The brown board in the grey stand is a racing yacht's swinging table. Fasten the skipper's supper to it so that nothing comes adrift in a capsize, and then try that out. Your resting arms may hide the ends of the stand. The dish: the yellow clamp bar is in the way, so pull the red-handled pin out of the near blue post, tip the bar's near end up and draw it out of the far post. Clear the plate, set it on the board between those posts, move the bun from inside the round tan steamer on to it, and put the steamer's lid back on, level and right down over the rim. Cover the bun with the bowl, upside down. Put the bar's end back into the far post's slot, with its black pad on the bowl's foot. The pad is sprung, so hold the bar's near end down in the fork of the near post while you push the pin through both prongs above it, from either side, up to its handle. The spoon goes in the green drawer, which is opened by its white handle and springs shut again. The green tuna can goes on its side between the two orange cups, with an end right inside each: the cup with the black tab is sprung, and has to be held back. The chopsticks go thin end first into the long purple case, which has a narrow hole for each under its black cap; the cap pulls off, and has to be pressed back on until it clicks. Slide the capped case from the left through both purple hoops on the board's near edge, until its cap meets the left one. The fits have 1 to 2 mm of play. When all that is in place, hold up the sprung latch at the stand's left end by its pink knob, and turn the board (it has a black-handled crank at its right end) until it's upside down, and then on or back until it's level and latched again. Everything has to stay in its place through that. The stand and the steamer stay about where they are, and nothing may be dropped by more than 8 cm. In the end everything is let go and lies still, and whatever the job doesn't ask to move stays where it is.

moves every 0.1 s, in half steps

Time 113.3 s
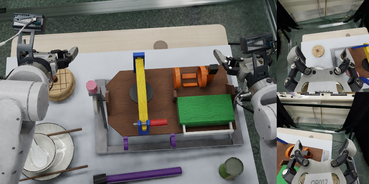C568 R566688366476525594597500525127e596716242 L444682358503558581600500496126e417689248

R486504477493490491460 L521498490482498500460
R472506453486480483460 L540496480464494501460
R456504430480472474460 L554482483464496501460
R446506413477466470460 L550484481464496501460
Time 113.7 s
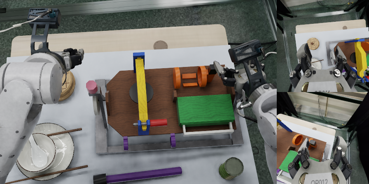C568 R559692355466542584591492540076e601714243 L454682353504576565600496499075e413674258

R442502408475462468460 L530488481461492508460e445310557
R444502410475462466466 L536488481461494508474e487328557
R444500412477462466481e587430562 L536488485467494509490
R442502410477462468492e639370579 L539490486469494507500
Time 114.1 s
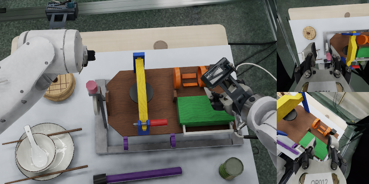C568 R546694335457566562573485567036e613703253 L463681348501592540600498504043e409644269

R452506413477462462500 L554500479472496503500
R453506417479460462500 L554502481478496504500
R448498433487458467500 L564510478480498502500
R449492447495458467500e499380580 L570512478484498503500
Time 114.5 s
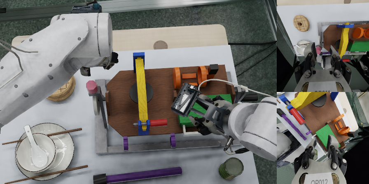C568 R533696318460583538545482588035e626677270 L477683343499597524600499506043e419631276

R443486461501454472500e477400572 L576518477490498503500
R438480474506450474500 L580522477492500501500
R437478482510452479500 L585526474492502499500
R439478484512452483500 L585526474494500501500e584368500
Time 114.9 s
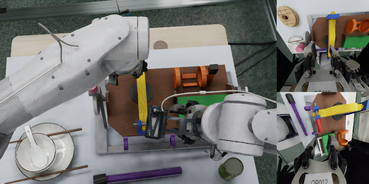C568 R520692311463589527507473596035e619662283 L494687337502599515600498503043e430627281

R457484492509466489500 L560518481e573366491
R470488495505478492500e480454520 L533512493503490508500e565388488
R486494499502490496500e493464509 L508508501503492508500e543432490
R499496506 L491500509505496507500
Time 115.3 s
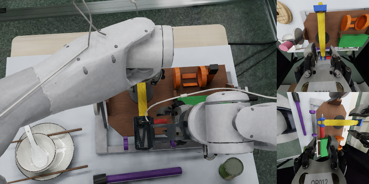C568 R515690309463590525492470595035e614655287 L501690335499599515600500505043e439613280

L493498505
hold
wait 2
R493522507 L499524506
R485544515500500498500 L499546510
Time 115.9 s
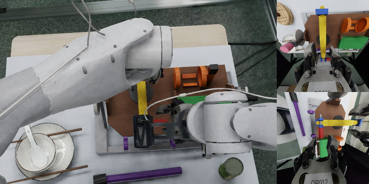C568 R514693311463589527493469595035e614655287 L501692337499599517600500506043e439613281

R485546507e491490507 L497550506
R488534503e495474506 L500540504e514506505
R497514506 L500532504e516496503
R502504502 L495528506
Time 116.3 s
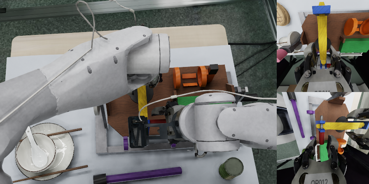C568 R512699312464590525492470595035e613653288 L501699337499599516600500506043e441616282

R498500500 L498516504
Re500480500 L500508500
Re500480500
hold
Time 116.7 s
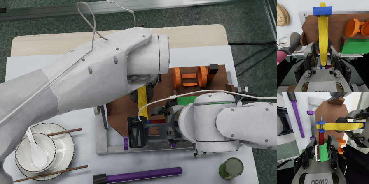C568 R512698312464590526492470595035e613651288 L500701338499599516600500506043e441616282

hold
hold
hold
R500500500498500500465
R500500500500500500465
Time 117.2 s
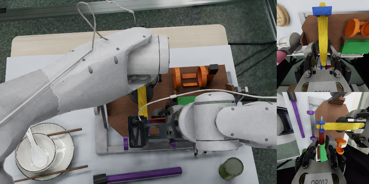C568 R512699312464590525492470595020e613651288 L501701338499599516600500506043e441616282

R500498500500500500479
R500498500500500500483
R500500500500500500483
R500500500500500500483
hold
R502500500
R512500499e515474493
R522500500e523468486
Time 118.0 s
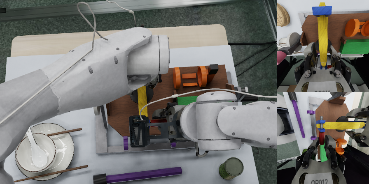C568 R513699312464590524492471595018e615649286 L501701338499599516600500506043e441616282

R540500504
R550500503
R556500501
R556500501
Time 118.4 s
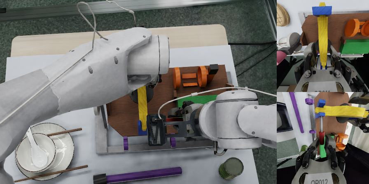C568 R522699313464590525492471595018e623648281 L501701338499599516600500506043e441616282

R572514523488508501490e548496456
R588526544476514502490e544500458
R601532564472520499490
R599534561472520499490
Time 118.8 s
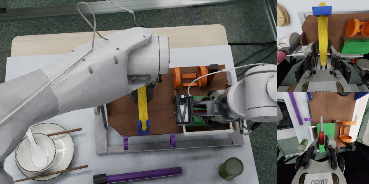C568 R541704321465593512501487599018e632648273 L501701338499599516600500506043e441616282

R589536554474518500490
R580534548476516500490
R550530529486510499490
R525528514494504499490
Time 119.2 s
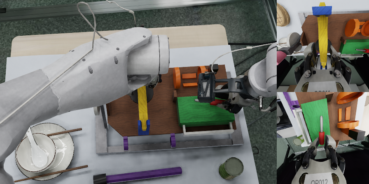C568 R554710329466594503509500600018e633650271 L501701338499599516600500506043e441616282

R504526500
R502526500
R500516498e500492502
R500506498e500490502
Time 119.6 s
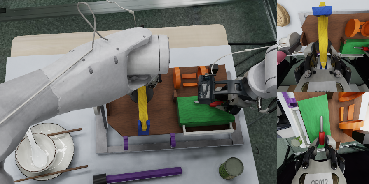C568 R554713329465594502509501600018e633650271 L501701338499599516600500506043e441616282

hold
hold
hold
R500502500500500498519 L500500500500500502460
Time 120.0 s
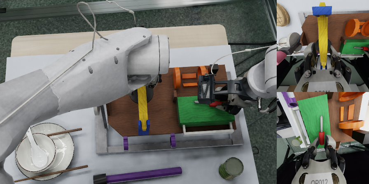C568 R555713329465594502509501600019e633650271 L501701338499599516600500506036e441616282

R500502500500500498519 L500500500500500502460
R500502500500500500516 L500498500500500500472
L500498502500500500477
L500498502500500500477
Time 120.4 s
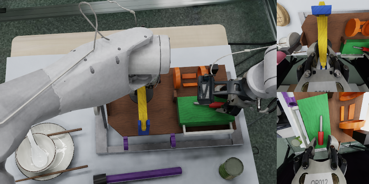C568 R555714329466594502509501600035e633650271 L501701338498599516600501506024e442616282

L500498502500500500477
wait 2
L500500500
R500474498502498500500 L500492500494500499490
R500448498504498502500 L498484500486500499490e533470495
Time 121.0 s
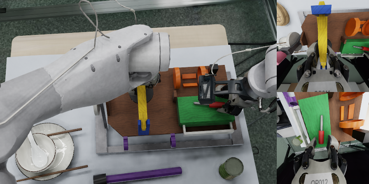C568 R555711329466594502509501600035e634649270 L501701337499599512600500506024e443616282

R494444495523488510500 L498478502482500500490e543466496
R493456491539480518500 L497476506482500502490
R490466479542476520500 L499478508482498498490
R488468475544476522500 L499476510484498499490
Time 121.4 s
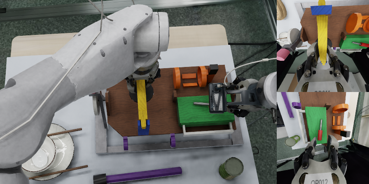C568 R554701328453585522497473596035e641651258 L500698337499600496600501505024e450612282

R489480467544474522500 L499482506492498499490
R495492463544476522500 L500490504
R498512456544476524500 L501490488e503476490
R503526450544478524500 L502486476e495466486
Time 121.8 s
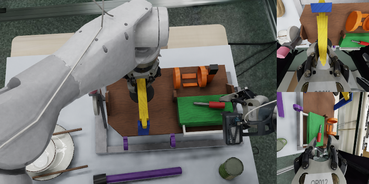C568 R553699322434563540489438578035e648654238 L501696335500600494600501506024e452610282

R506546436540478524500 L501484470
R508558430540478526500 L501486468
R510568431536480525500 L468454475497512490490
R516572435534482523500 L433424482496524480490
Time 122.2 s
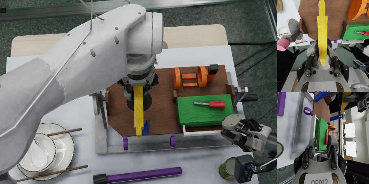C568 R554708310417534545492414551035e650653224 L497690329504600492600496499024e445605278

R514556453523488516500 L412410494498524478490
R511542469513494509500 L415416488496526478490
R501518486508496505500 L414436494499522484490
R501510494 L412454500501516490490
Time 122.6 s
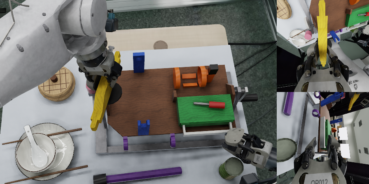C568 R556715304413525543495409542035e650653225 L479676328515598488597483480024e429600269

L409484504500512496490
L406504513504508500490
L402530519505502509490e477502486
L401548523505498514490e487504493
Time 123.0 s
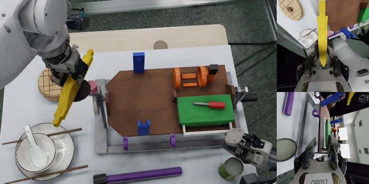C568 R556715304413525543495409542035e650653225 L459678331511599490596487474024e422601266

L397558525506498519490
L399562525506498517490
L401566523507496515490
L401566525507496515490
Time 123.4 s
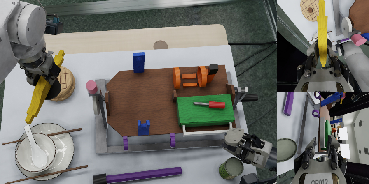C568 R556714304413525543495409542035e650653225 L439691337498600496597501475024e419605266

L405570523507494513490
L411574524507492511490
L418582523507488507490
L423588525510486503490
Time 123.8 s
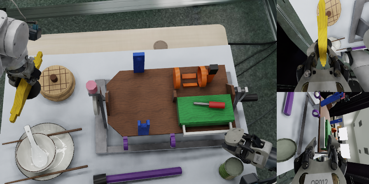C568 R556714304413525543495409542035e650653225 L423704342492600502598508480024e417611268

L430596524510484499490
L436600522510480497490
L440604521511478493490
L444608523511476489490e485592509
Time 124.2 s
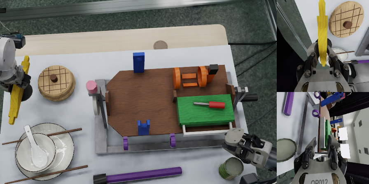C568 R556714304413525543495409542035e650653225 L408726348494599510600507495024e414626272

L450604521511478489490e489596507
L458598520511480489490
L473570512507486495490
L487548505502494498490
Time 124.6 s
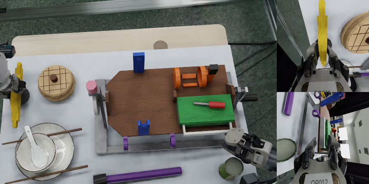C568 R556714304413525543495409542035e650653225 L401744351497599515600502506024e414642273

L499532506
L500530504
L502518502
L502506500
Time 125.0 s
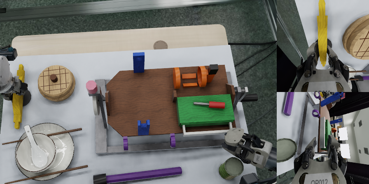C568 R556714304413525543495409542035e650653225 L400748351498599516600501506024e416646274

L502500500
hold
hold
hold
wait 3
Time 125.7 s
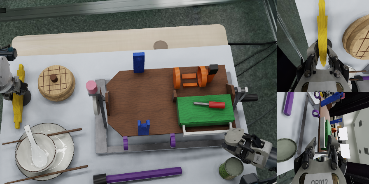C568 R556714304413525543495409542035e650653225 L400748351498599516600501506024e416646274

R479506510 L502502500500500500514
R456510522 L502500500500500500511
R458510518 L502474498500498500508
R473508514 L500448496
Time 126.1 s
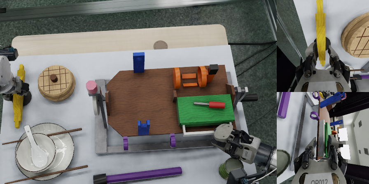C568 R549716307413524543495409542035e649656232 L402745351498599515600501507033e414643273

R481508512 L506436476508492503500
R481508510 L517442451514484503500
R489506505 L535448425514482501500
R498504502 L542450416516480501500
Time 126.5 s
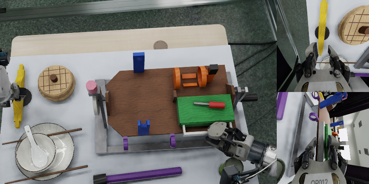C568 R546716309413524543495409542035e649657236 L405734340492597525598503521033e402630260

R504504500 L544450414518480502500e432480393
R504502500 L544450414518478504500e442500394
L545454424516480501500
L542458434514484499500
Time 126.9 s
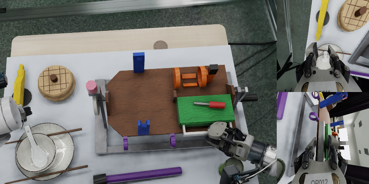C568 R546717309413524543495409542035e649657236 L411726324485593533594503535033e392628242

L526470454512488499500
L517482469508494501500
L507490487
L502496498
